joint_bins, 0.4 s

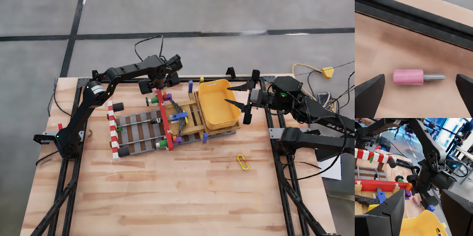R joints -30 39 35 -7 -12 -27, 115 -187 291, 29 94 -18, 89 -20 41, 35. L joints 35 141 117 -63 -15 -72, 314 85 26, 24 8 -97, 31 -95 0, 72. Camera -315 -10 1017, 43 1 -90, -1 -100 -1

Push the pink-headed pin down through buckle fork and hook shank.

128 128 128 128 128 128 115 129 130 126 132 128 129 231
